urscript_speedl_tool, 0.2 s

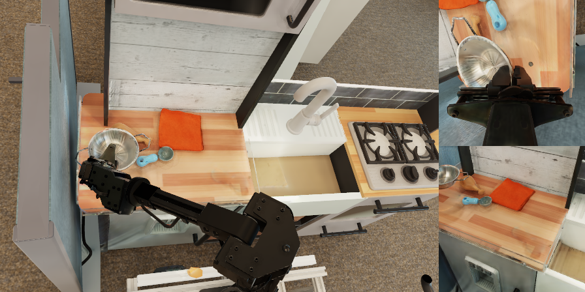R -27 663 284, 3 88 47, -4 47 -88, 6. Camera 876, 25 84 47, 96 -29 0

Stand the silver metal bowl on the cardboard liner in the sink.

speedl(in_tool([0.004, -0.002, 0.003, 0.00, 0.00, 0.00]), a=5)
rq_move(255)
